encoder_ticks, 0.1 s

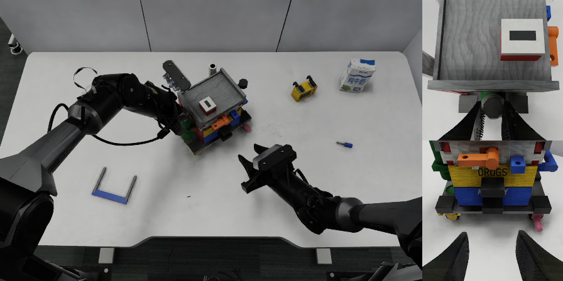R joints 42 94 -22 8 -43 -6, 294 -71 116, 72 54 -43, 60 -80 0, 40. L joints -22 98 -74 -23 44 50, 373 95 168, 29 -41 -86, -82 -57 0, 14. Camera -14 16 840, 43 1 -90, 2 -100 0
2529,3113,1793,2137,1564,1974,40,1799,3168,1208,1788,2554,2622,14

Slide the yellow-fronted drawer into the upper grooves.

2529,3113,1793,2137,1564,1974,40,1800,3174,1220,1782,2537,2632,0
